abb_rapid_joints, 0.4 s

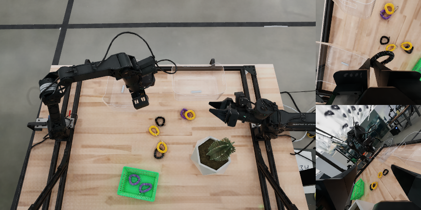R joints -9 26 1 24 5 46, 58 -202 206, 25 97 0, 67 -17 -72, 80. L joints 22 110 97 -69 2 4, 138 93 163, 2 -16 -99, -95 -30 3, 7. Camera -298 -3 1024, 41 2 -91, 0 -100 -2
T_ROB_R: MoveAbsJ [-9.0,25.7,0.8,24.1,5.0,45.7], vmax, fine, tool0;
T_ROB_R: g_MoveTo 80.4;
T_ROB_L: MoveAbsJ [22.4,110.1,97.2,-68.8,2.3,3.8], vmax, fine, tool0;
T_ROB_L: g_MoveTo 6.8;

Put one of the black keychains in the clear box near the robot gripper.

T_ROB_L: MoveAbsJ [26.8,104.5,93.9,-68.0,3.6,3.6], vmax, fine, tool0;
T_ROB_L: g_MoveTo 0.0;
